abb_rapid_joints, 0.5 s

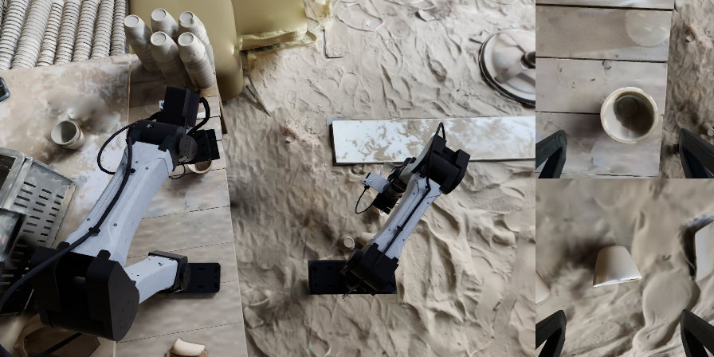R joints -38 176 88 3 4 -93, 287 -451 142, 2 -12 -99, 82 -57 9, 90. L joints -11 78 56 -51 -7 -22, 286 175 601, 32 7 -94, 20 -98 0, 89. Camera -4 -2 1294, 30 0 -95, -1 -100 0
T_ROB_R: MoveAbsJ [-38.0,175.7,87.9,3.2,4.4,-93.2], vmax, fine, tool0;
T_ROB_R: g_MoveTo 89.8;
T_ROB_L: MoveAbsJ [-11.5,77.8,56.2,-50.6,-7.4,-21.6], vmax, fine, tool0;
T_ROB_L: g_MoveTo 88.8;

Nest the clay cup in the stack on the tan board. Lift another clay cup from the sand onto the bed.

T_ROB_R: MoveAbsJ [-40.7,180.6,96.0,-5.4,2.9,-100.5], vmax, fine, tool0;
T_ROB_R: g_MoveTo 88.6;
T_ROB_L: g_MoveTo 88.5;
